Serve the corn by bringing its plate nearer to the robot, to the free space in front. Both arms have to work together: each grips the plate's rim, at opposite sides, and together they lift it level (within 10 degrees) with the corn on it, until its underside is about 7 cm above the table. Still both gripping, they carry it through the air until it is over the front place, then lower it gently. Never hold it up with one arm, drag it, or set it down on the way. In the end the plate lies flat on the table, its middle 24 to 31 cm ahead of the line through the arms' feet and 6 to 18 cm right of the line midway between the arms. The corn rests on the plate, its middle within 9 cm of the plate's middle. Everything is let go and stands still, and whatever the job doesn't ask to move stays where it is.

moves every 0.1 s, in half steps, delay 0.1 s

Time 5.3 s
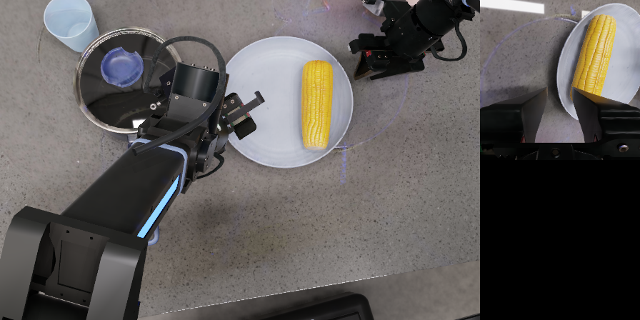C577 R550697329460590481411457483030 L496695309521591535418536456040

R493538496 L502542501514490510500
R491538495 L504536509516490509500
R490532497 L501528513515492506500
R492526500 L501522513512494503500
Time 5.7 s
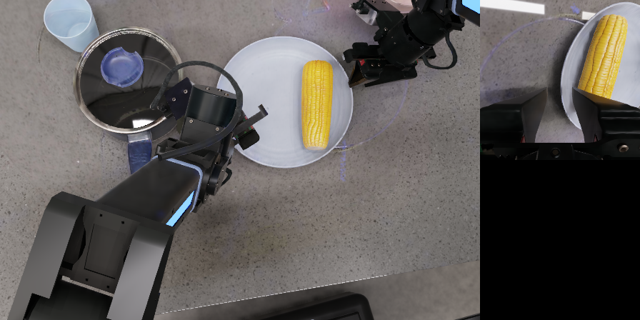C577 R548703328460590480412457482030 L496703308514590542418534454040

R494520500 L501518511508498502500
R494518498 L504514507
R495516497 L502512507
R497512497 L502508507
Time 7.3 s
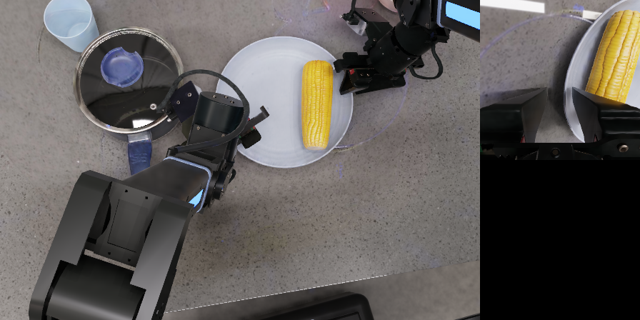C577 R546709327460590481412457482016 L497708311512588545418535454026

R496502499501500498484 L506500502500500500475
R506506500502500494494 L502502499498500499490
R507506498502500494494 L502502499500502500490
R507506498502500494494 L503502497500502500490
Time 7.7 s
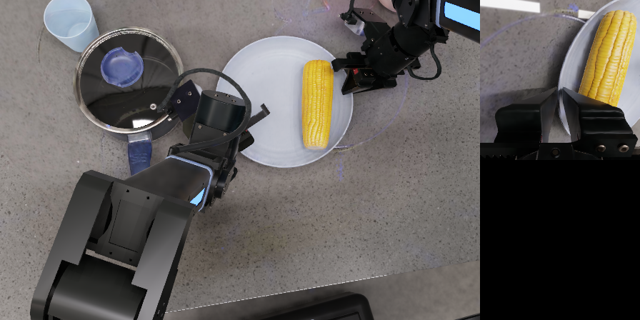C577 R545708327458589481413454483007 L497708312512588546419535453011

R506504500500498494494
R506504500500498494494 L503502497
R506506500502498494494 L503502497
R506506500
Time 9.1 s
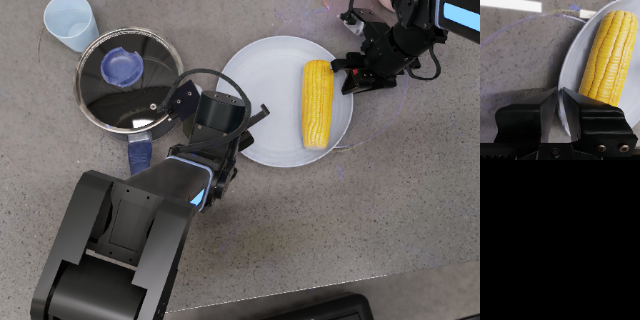C577 R545708327459589481412456483007 L497708312512588546419535454011

R502458501 L501456498
R497436505 L497436503
R493424512502502507493 L493424512
R491422512504502507493 L494424513
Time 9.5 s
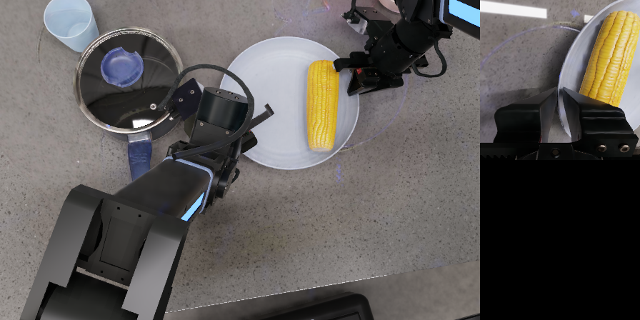C577 R546701325463590478410459483007 L498700310514589544418535454011

R491432510504502507493 L493434512
R491440512504502507493 L493442512
R489462511502502509493 L493462511
R489476510502502509493 L493476511
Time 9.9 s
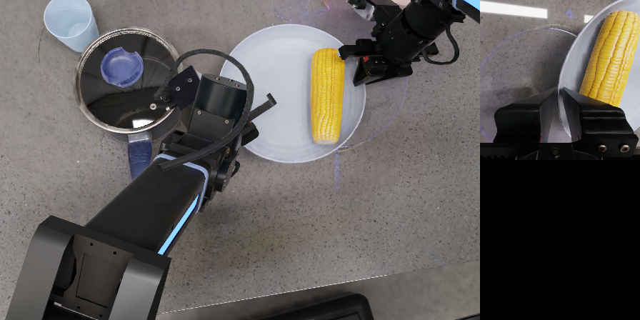C577 R547692325464591478410460483007 L498692310514589543418535454011

R489484510504502509493 L493484511
R489484510504502509493 L493484512
R489484511504502509493 L493484512
R489484511504502509493 L493486512504496501491
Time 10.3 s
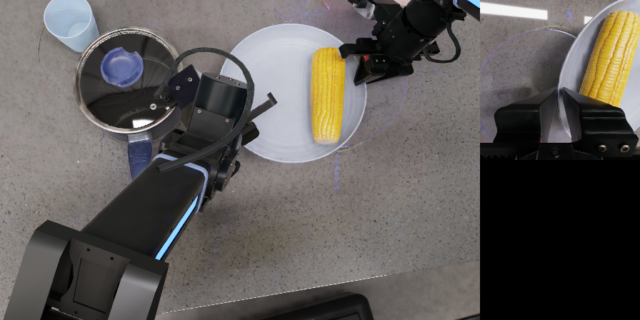C577 R547692325464591478410460483007 L498691310513589543418534454011

R491486510504502509493 L493490511
R492490506502502507493 L496494507
R493494504500502506493 L497498505
R493494502
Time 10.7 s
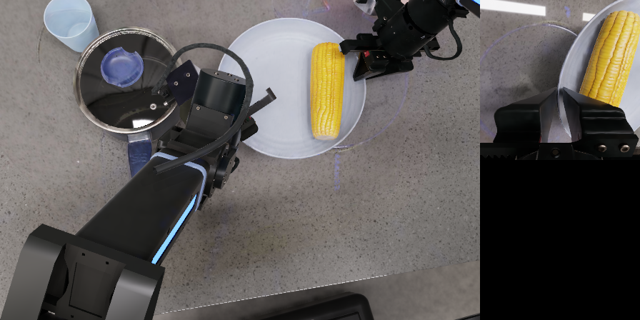C577 R546691327462590480411459482008 L498690311513588545418535454011

R494496500
R494496498
R497498497
R496498499
R496498499
R497498497
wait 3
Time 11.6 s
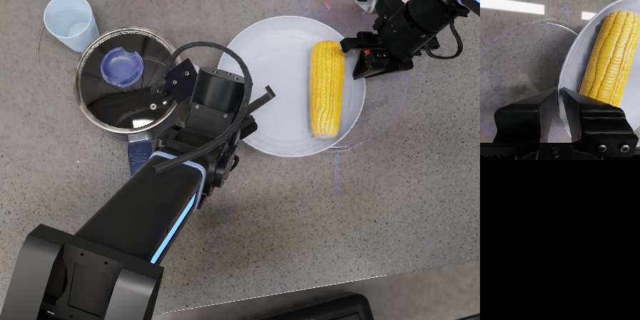C577 R546691327461590481411458482008 L498690312513588545419535454010

hold
R502500484500506500493 L501502490500506500491
R507498467500512500493 L503502482500510500491
R512496447500518500493 L507500475500520500491
R515496438502524501493 L507498473502524501491
R509498453501518502493 L504498478501520502491
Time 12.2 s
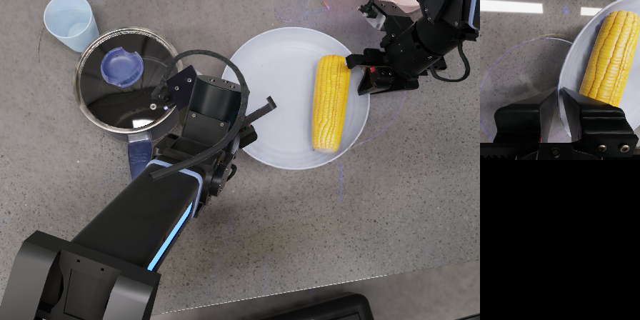C577 R549691317460590485409458492007 L499690307518588543415536462010

R506498454501518502493 L506498479501520502491
R509496442501522502493 L507498475501524502491
R508496455502518501493 L506498477502520501491
R506496454502518501493 L506498477502520501491
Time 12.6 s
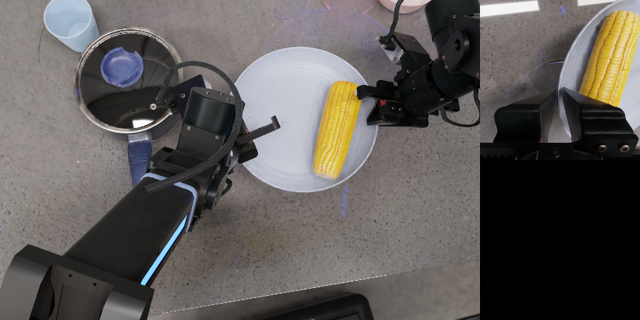C577 R551690307458590490409458503007 L500690303523589540411536472010

R508498440502522501493 L509498473501524502491
R508498455502518501493 L510500478501520502491
R508498456502518501493 L511500476501520502491
R507498442502522501493 L512498472501524502491
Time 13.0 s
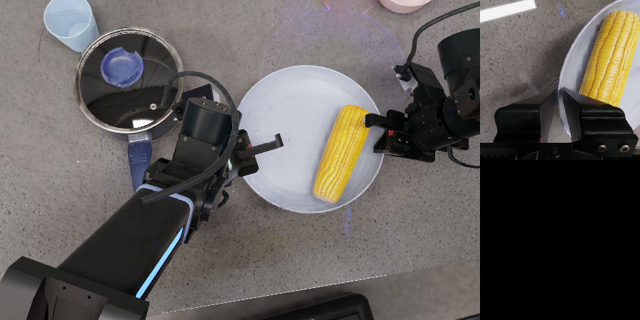C577 R552690296457590496410458514007 L502690299528588538408536483010

R506498454502518501493 L511498476501522502491
R506508456500520500493 L512508478501522502491
R504516445502524501493 L512516478502526501491
R504512462502518501493 L511514482502520501491
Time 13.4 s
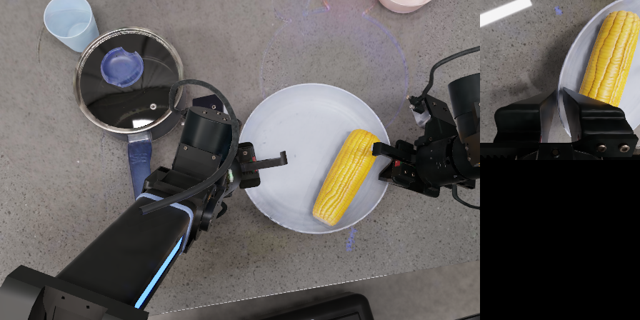C577 R554691284457590501413458527007 L504691294533589533407536496010

R501524482502516499493 L508524500502520501491
R497538489502520499493 L505538514504522501491
R498548493502514499493 L504550507502518501491
R499544504504506499493 L503546505504510501491
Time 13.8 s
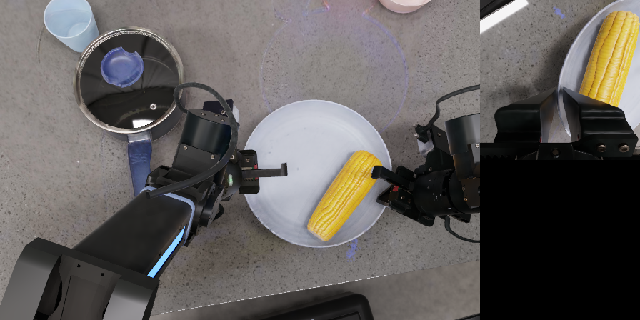C577 R553698279457590505416459536007 L505698294536589529407536505010

R501538511 L501536504504506501491
R501524511 L501524502
R502520509 L502520501
R502520509 L502520499
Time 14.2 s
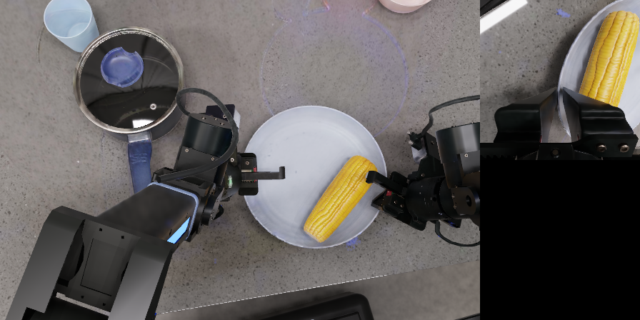C577 R553704280457590506417458536007 L505703295536588530407536506010

R502520507 L501520496
R502516507 L501518498
R502514507 L503514497
R503514505 L503514497
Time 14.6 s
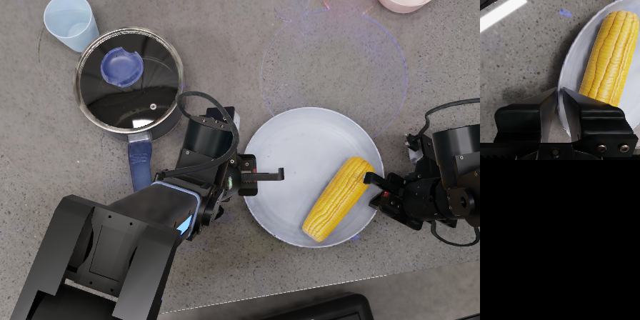C577 R553707280457590506417458536007 L505706295536588530407536506010

R503514505 L501516496
R502512507 L503514497
R502506507 L503508497
R503504503 L502506494
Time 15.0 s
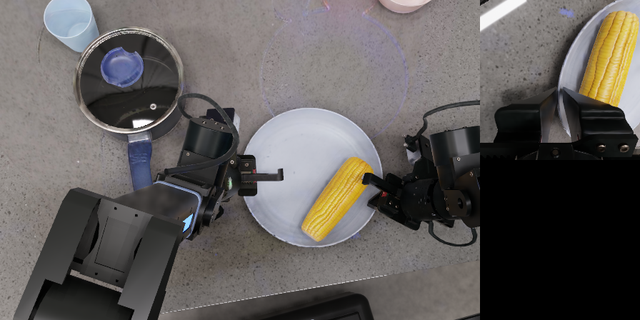C577 R553708280457590506417457536007 L505708295536588530407536506010

R503504503 L502504492
R503504503 L502504492
R503504503 L502504492
R503504503 L502504492
R503504503 L502504492
R503504503 L502504492
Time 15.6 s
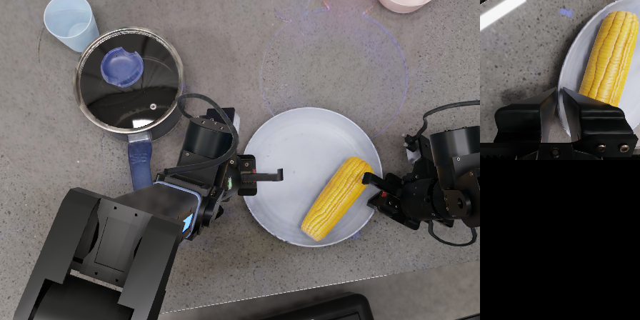C577 R553708281456590507417457536007 L504708295536588531407536507010

R503504503 L502504492
R503504503 L502504494
R503504503 L503502495
R503504503 L503502497
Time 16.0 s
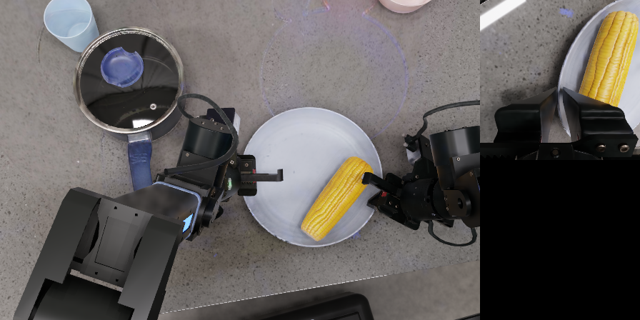C577 R553708281456590507417457536007 L505708296536588531407536508010

R503504503 L503502497
R503504503 L503502497
R503504503 L503502497
R503502503 L503502497
R503502503 L503502497
R504504501 L503502497
R504504501 L501502496
R503502503 L501502496
R506502502501500496526 L499502496500500500524
R508502500501500496526 L497502497500500500524
R509492498501500498518 L495490497498496499518
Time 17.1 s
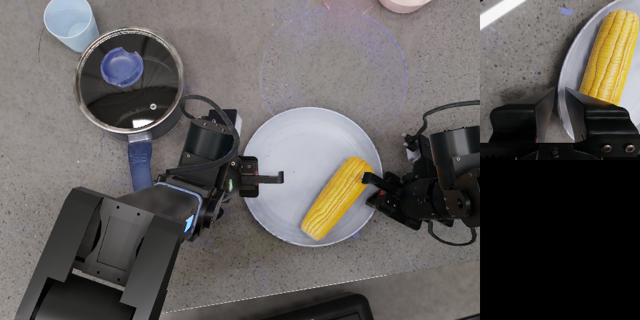C577 R554709281458590508416458535029 L505710292536589527407534510030

R510480494 L490468514503492497500
R515456492 L485442510505492495500
R520438489 L480422511507492496500
R519430484 L482412514505492495500
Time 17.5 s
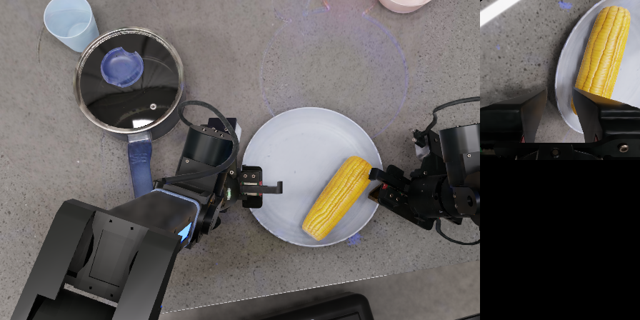C577 R556701282458590510417458536031 L503703290535590527406534510032

R513430483494498500500 L486412513505494495500
R509430484494498500500 L489416510503494495500
R506432485494498500500 L493418511503492495500
R502460486494498500500 L494446515503492495500
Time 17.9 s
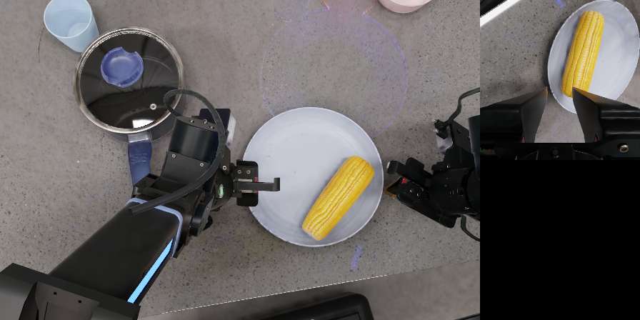C577 R558688282458591509417458536031 L502690289535590527406534510032

R501486488 L495468517503492495500
R500496492 L495482517503492495500
R499496496 L497482520505492495500
R499496498 L498480524508492494500
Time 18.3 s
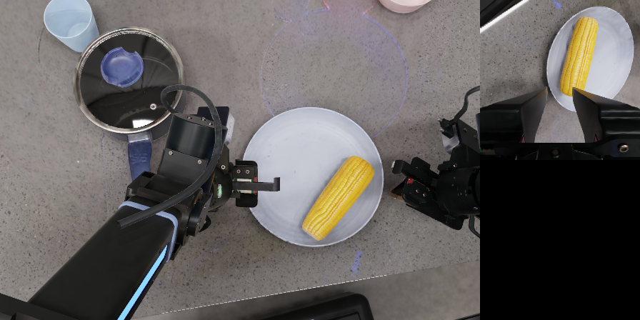C577 R558686280459591507416459537031 L501688288535590526406534510032

R499496498 L498480524508492494500
L499484518505494495500
L499490510
L500496506
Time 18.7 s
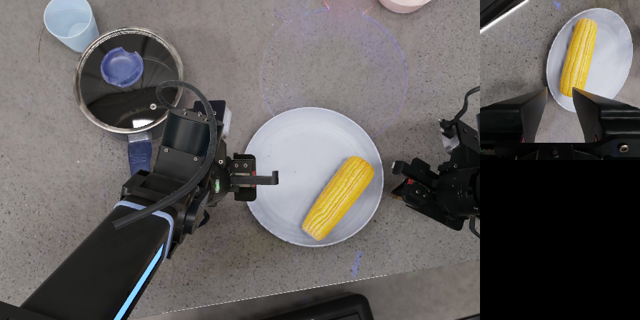C577 R558686280458591507416459536031 L501686291536589529407535509032

L499498504
hold
hold
hold
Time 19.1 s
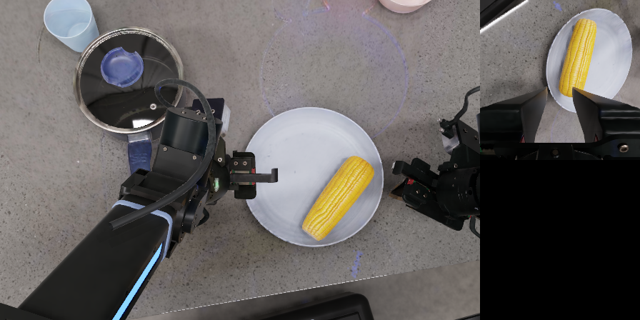C577 R558686280458591507416459536031 L501686291536588530407535508032

hold
hold
hold
hold
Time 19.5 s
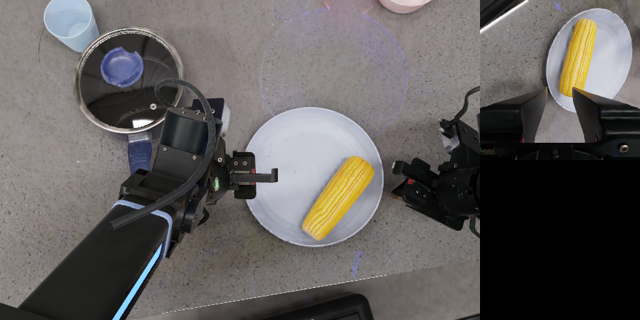C577 R558686280458591507416459536031 L501686291536588530407535508032

hold
hold
hold
hold
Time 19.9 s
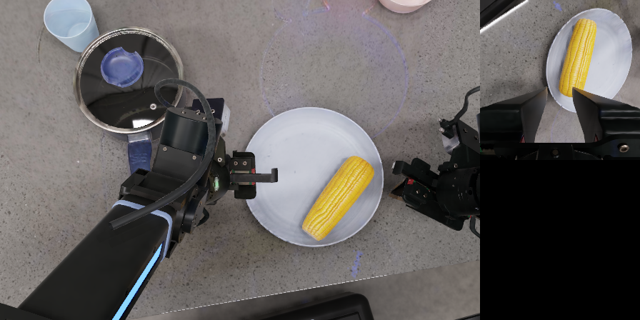C577 R558686280458591507416459536031 L501686291536588530407535508032

hold
hold
hold
hold
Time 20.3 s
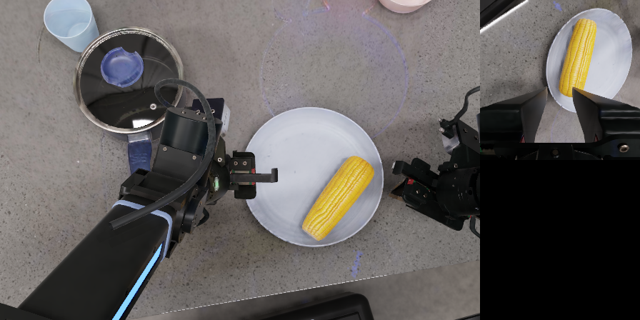C577 R558686280458591507416459536031 L501686291536588530407535508032

done
